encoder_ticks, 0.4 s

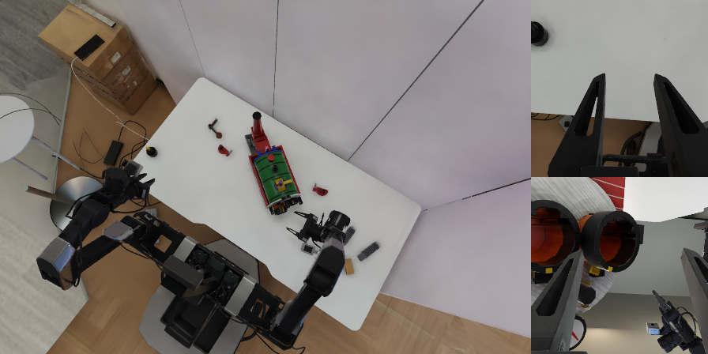R joints 3 134 -71 26 58 87, 350 -172 96, -3 84 -54, -99 -9 -8, 66. L joints 6 56 -44 36 -1 1, 182 342 268, 67 5 -74, 6 -100 -1, 34. Camera 165 -159 1323, 22 14 -97, 53 -85 0
2080,3570,1241,2344,2706,3036,66,2113,2682,1551,2452,2031,2060,34

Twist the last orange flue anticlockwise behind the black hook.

2080,3517,1361,2202,2706,2737,67,2113,2682,1551,2452,2031,2060,36
